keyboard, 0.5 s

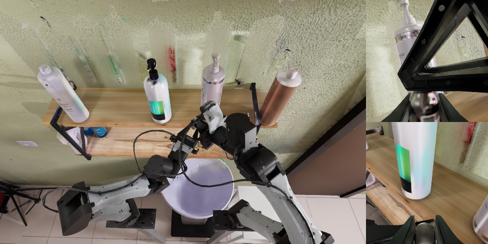R 34 558 373, -62 31 72, 74 -5 67, 19. L 31 592 383, 50 -40 77, 87 21 -45, 23. Camera 990, -2 83 55, 100 2 0

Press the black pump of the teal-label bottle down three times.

R> a2 f11 w3 x6 L> a1 f4 s2 z31
